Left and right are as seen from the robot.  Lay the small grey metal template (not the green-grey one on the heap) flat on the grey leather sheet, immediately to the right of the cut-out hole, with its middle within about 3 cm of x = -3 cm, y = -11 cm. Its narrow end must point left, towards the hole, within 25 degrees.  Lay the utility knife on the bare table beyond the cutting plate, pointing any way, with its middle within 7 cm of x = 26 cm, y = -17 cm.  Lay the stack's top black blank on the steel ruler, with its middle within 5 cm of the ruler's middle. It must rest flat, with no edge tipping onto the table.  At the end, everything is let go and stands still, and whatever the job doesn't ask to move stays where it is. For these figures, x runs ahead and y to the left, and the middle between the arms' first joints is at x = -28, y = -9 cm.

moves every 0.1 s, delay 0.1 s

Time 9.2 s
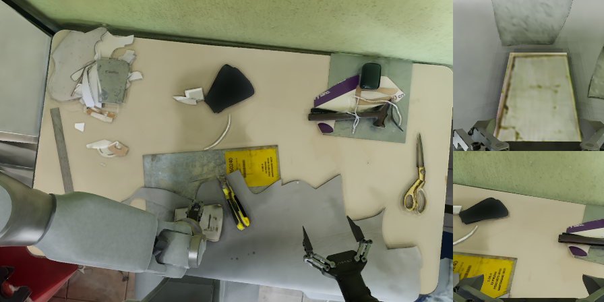C587 R555683219481557580598502522102e541644073 L481729208509600500509500600089e420586240

L501503501
hold
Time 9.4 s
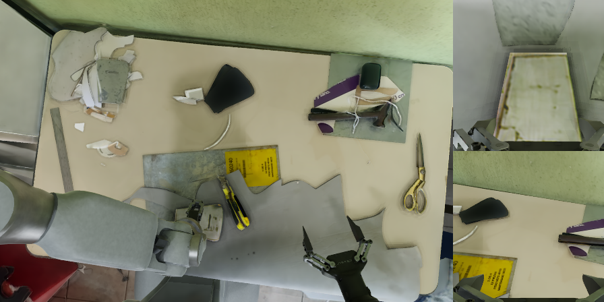C587 R555683219481557580598502522102e541644073 L481730208509600499509500600089e420588240

hold
hold
L499500500500500500514
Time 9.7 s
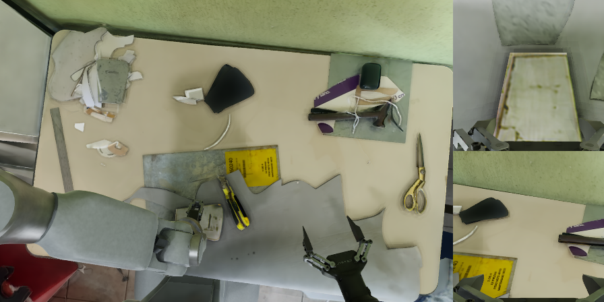C587 R555683219481557580598502522102e541644073 L481730209509600500509500600089e420588240

L499500500500500500514
L499500500500500500511
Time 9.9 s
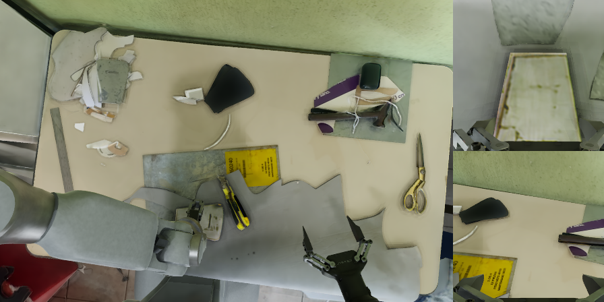C587 R555683219481557580598502522102e541644073 L481730209509600500509500600094e420588240

L500499500
hold
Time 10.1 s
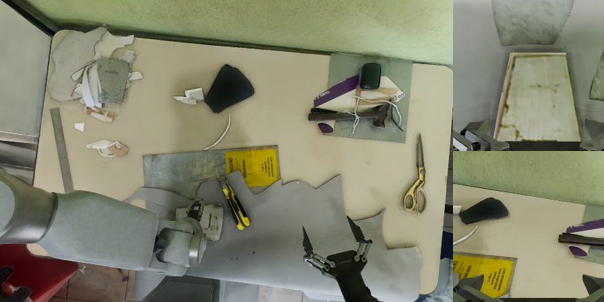C587 R555683219481557580598502522102e541644073 L481730209509600500509500600101e420588240

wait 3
L500487500
L500475500
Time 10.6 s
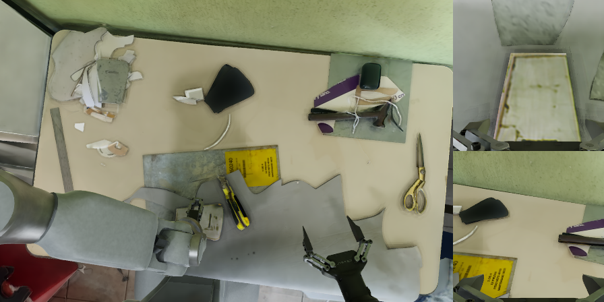C587 R555683219481557580598502522102e541644073 L481730209509600500509500600101e420588240

L504463511500496497500
L506456520499493496500
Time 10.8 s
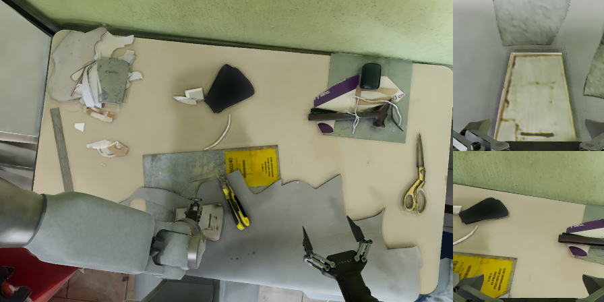C587 R555683219481557580598502522102e541644073 L481723209509600500507500600101e417582240

L510468541500490495500
L515484555501489494500
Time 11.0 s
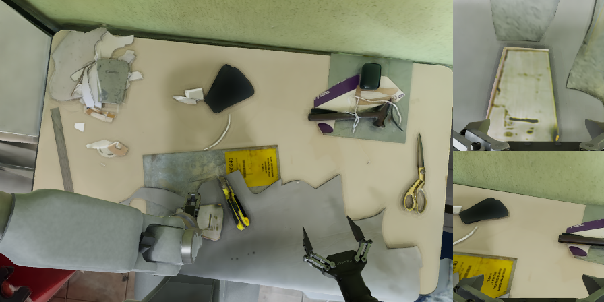C587 R555683219481557580598502522102e541644073 L482714215512599499501501600101e411576239

L515495565501486494500
L517498568502485493500e494499499
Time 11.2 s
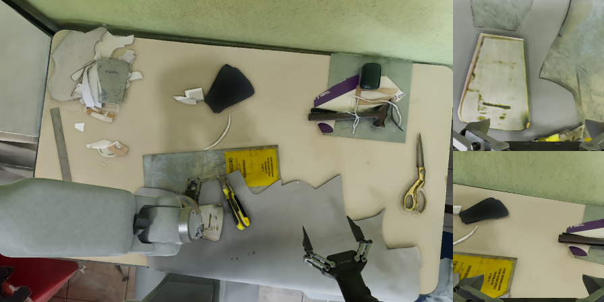C587 R555683219481557580598502522102e541644073 L485712226516599501493501600101e407574238

L517500568502485493500e498502500
L514500568502486493500
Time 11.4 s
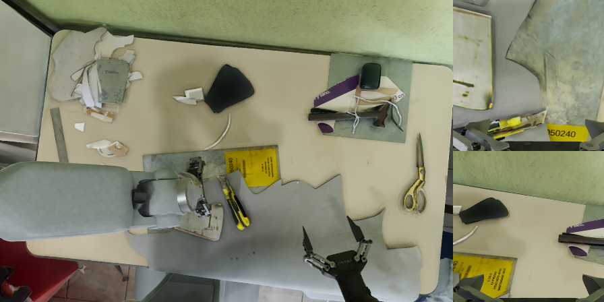C587 R555683219481557580598502522102e541644073 L488712239521598503482501598101e406575238

L515500569503485493500
L515500568503484493500
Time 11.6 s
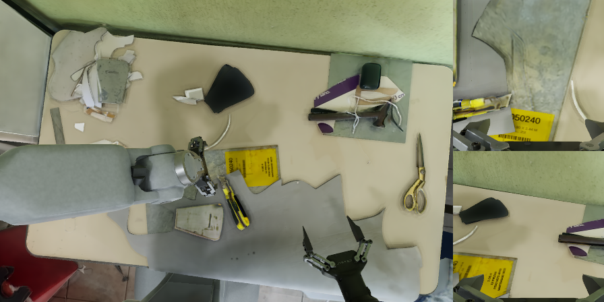C587 R555683219481557580598502522102e541644073 L491712252525597507473500596101e405576238

L516501567503485493500
L515503567503486494500
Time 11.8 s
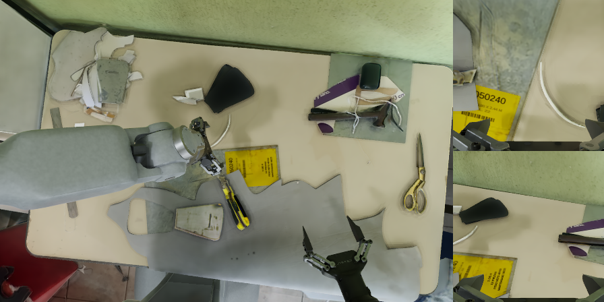C587 R555683219481557580598502522102e541644073 L494712265529595512462500593101e405580239

L515505565504487494500
L515506564504488495500
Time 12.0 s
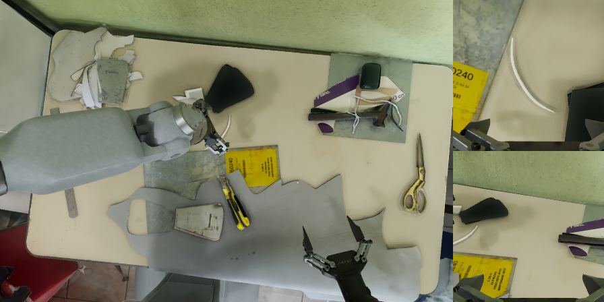C587 R555683219481557580598502522102e541644073 L497713278531594516453500589101e407584240

L511508554503490496500
L510507547502492497500
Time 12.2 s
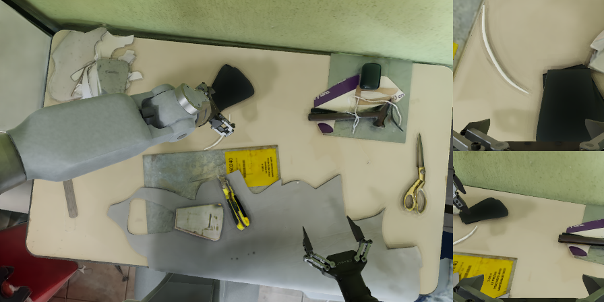C587 R555683219481557580598502522102e541644073 L500714290533592521447500585101e411588240

L507506535502494497500
L505503527502496498500
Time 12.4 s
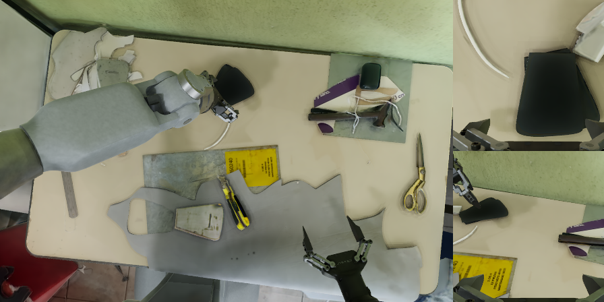C587 R555683219481557580598502522102e541644073 L502716298534591524443500582101e414592241

L502502513
L502500505
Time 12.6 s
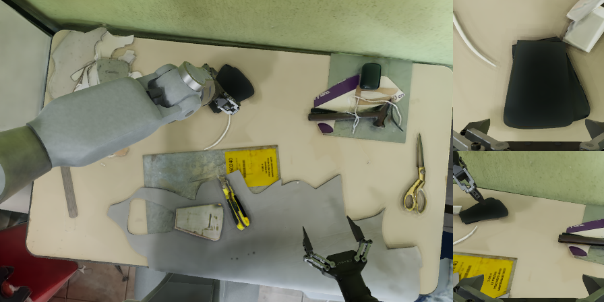C587 R555683219481557580598502522102e541644073 L502716302534591525441500581101e415594241

hold
hold
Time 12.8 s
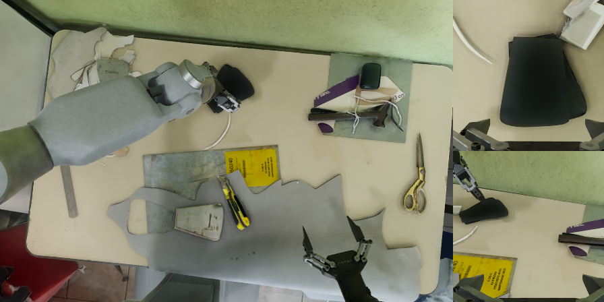C587 R555683219481557580598502522102e541644073 L502716303534590526440500580101e415594241

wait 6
L499510500500500500494
L498519500500499500494
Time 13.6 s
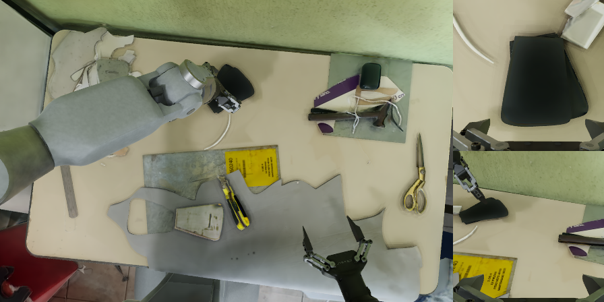C587 R555683219481557580598502522102e541644073 L503717303534590526441500580101e416595241

L498524499500499500495
L497523501
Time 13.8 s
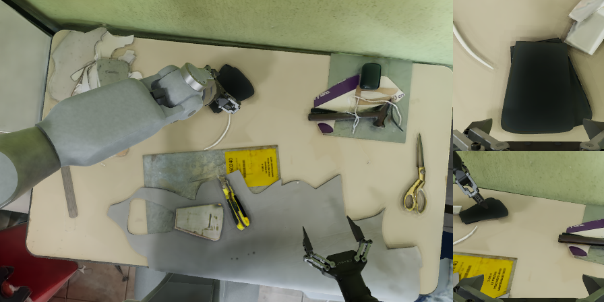C587 R555683219481557580598502522102e541644073 L503721302534590525440500580096e417598241

L498518502
L498513502
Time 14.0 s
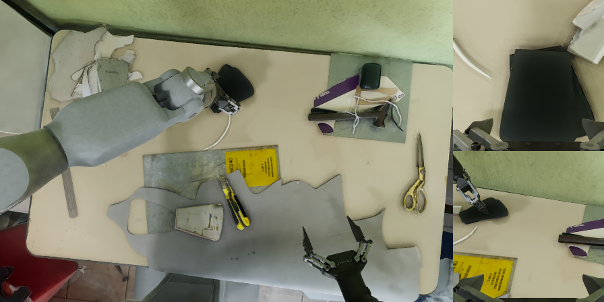C587 R555683219481557580598502522102e541644073 L502726302534590525440500580095e418601240

L499509502
L499507502
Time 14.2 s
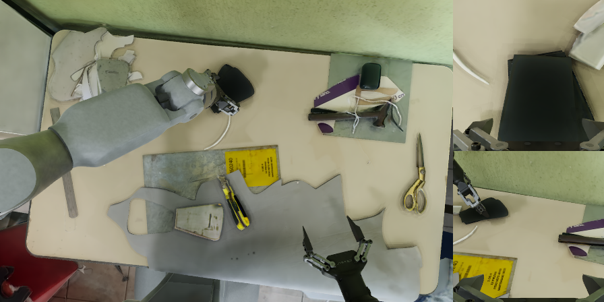C587 R555683219481557580598502522102e541644073 L502728302534590525440500580095e418603240

L499505501
L499504502
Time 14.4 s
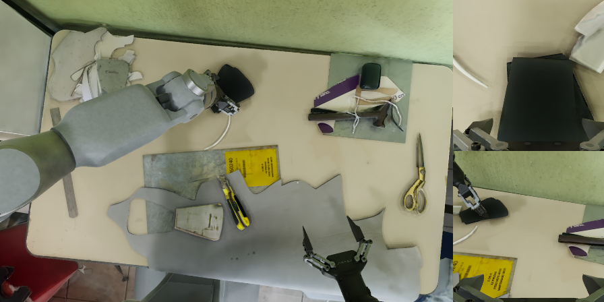C587 R555683219481557580598502522102e541644073 L502729302534590525440500580095e419604240

L499502501
L499501501
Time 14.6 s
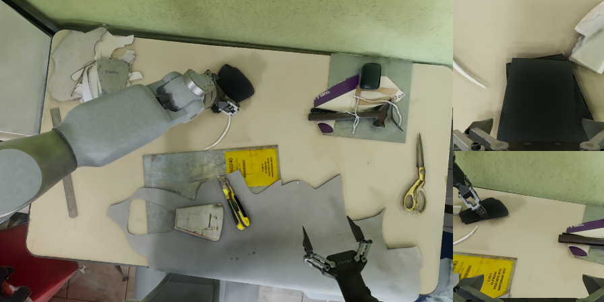C587 R555683219481557580598502522102e541644073 L502730303534590526440500580095e419604240

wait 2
L499499501500500500493
L499498501500500500493
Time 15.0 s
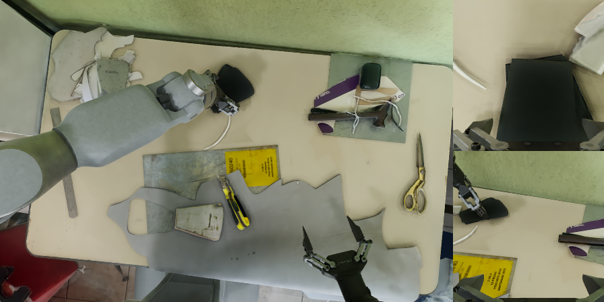C587 R555683219481557580598502522102e541644073 L502730303534590526440500580095e419604240

L499498501500500500487
L499497500500500500491
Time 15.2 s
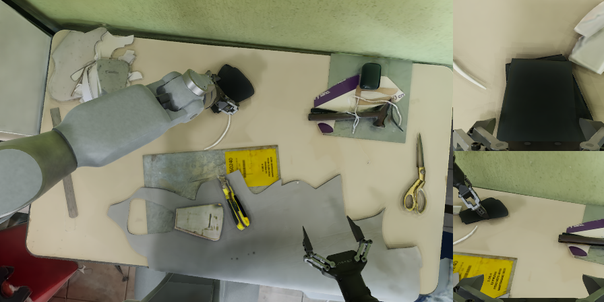C587 R555683219481557580598502522102e541644073 L502730303534590526440500580088e419604240

L499498500500500500483
L499499500500500500487
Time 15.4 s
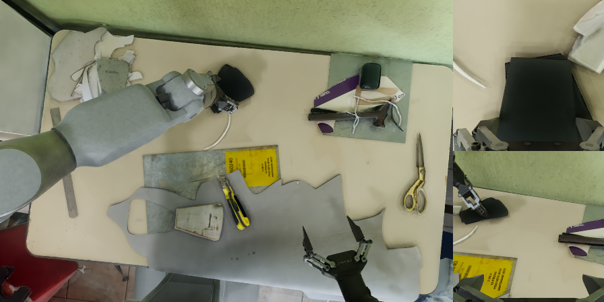C587 R555683219481557580598502522102e541644073 L502729303534590526440500580083e419604240

L499499500500500500488
L499499500500500500488
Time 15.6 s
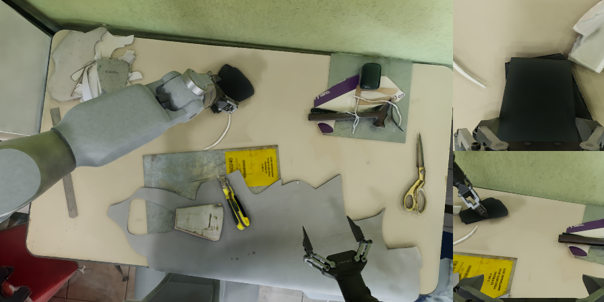C587 R555683219481557580598502522102e541644073 L502729303534590526440500580083e419604240

L500497500500500500488
L500496500
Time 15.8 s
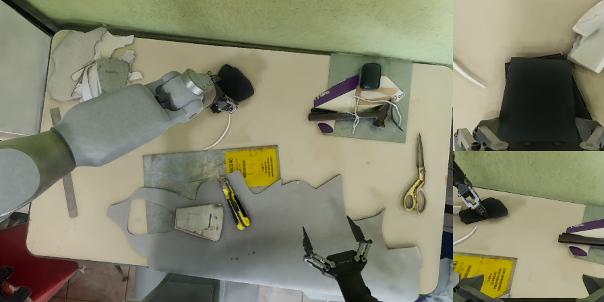C587 R555683219481557580598502522102e541644073 L502729303534590526440500580083e419603240

L499491500
L498486499
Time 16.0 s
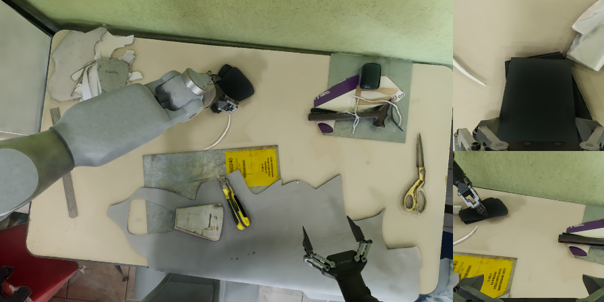C587 R555683219481557580598502522102e541644073 L502728303534590526440500580083e418602240

L498483499
L498483497
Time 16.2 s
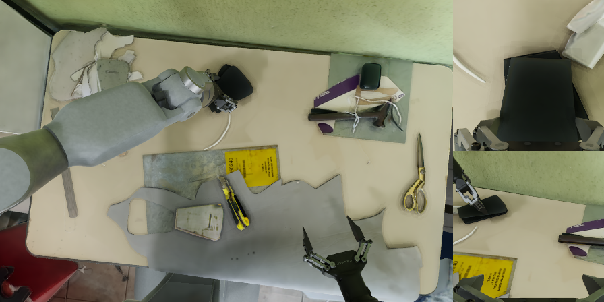C587 R555683219481557580598502522102e541644073 L501725303534590526440500580083e417600240

L498490497
L500497498
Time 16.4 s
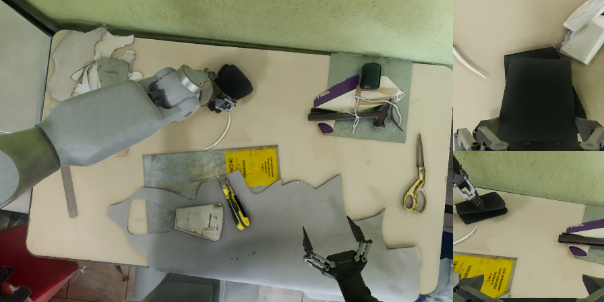C587 R555683219481557580598502522102e541644073 L500722303534590526440500580083e416598241

L501500498
hold
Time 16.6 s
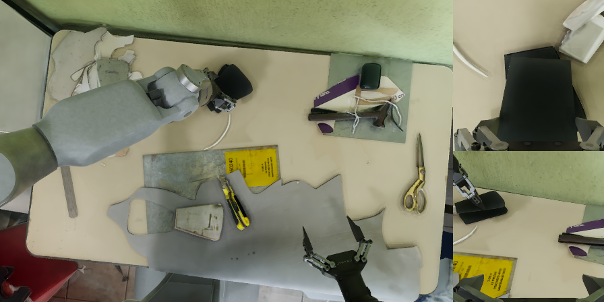C587 R555683219481557580598502522102e541644073 L500722303534590526440500580083e415597241

hold
hold
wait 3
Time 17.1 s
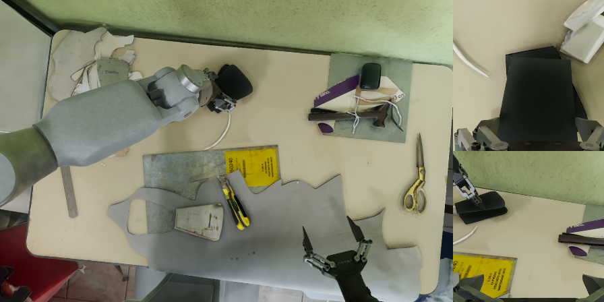C587 R555683219481557580598502522102e541644073 L501721302534590526440500580079e415597241

L500500499500500500495
hold
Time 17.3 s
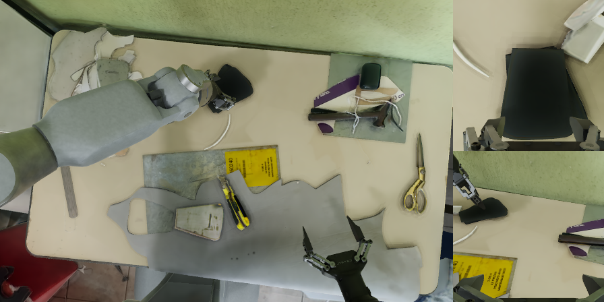C587 R555683219481557580598502522102e541644073 L501721302534590526440500580071e415597241

hold
hold
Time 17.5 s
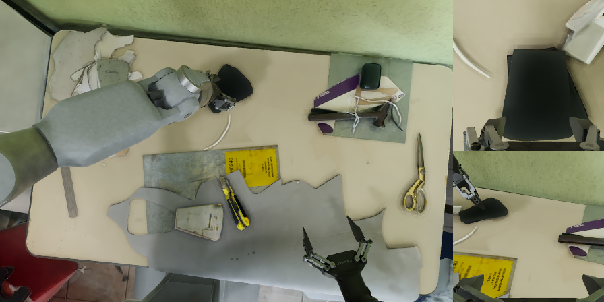C587 R555683219481557580598502522102e541644073 L501722302534590525440500580071e415597241

hold
L501508502500499500524
L503516504500499500524
